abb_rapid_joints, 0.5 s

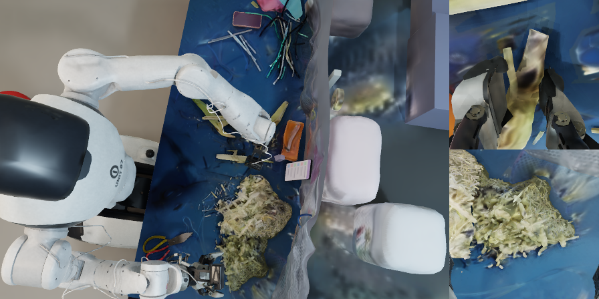R joints -90 -75 91 -127 -74 1 63, 455 -244 221, 82 12 -57, 14 -99 -1, 120. L joints 1 -73 48 -46 48 -41 -7, 533 259 26, 13 1 -99, -97 23 -12, 24. Camera 428 -72 1315, -3 22 -98, 99 16 0
T_ROB_R: MoveAbsJ [-90.3,-74.9,91.2,-127.4,-74.0,1.5,62.5], vmax, fine, tool0;
T_ROB_R: g_MoveTo 120.2;
T_ROB_L: MoveAbsJ [1.0,-72.9,47.7,-46.3,48.2,-40.6,-7.2], vmax, fine, tool0;
T_ROB_L: g_MoveTo 24.2;

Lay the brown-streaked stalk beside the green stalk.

T_ROB_L: MoveAbsJ [-10.3,-61.1,46.1,-65.6,35.4,-39.8,-20.9], vmax, fine, tool0;
T_ROB_L: g_MoveTo 0.0;
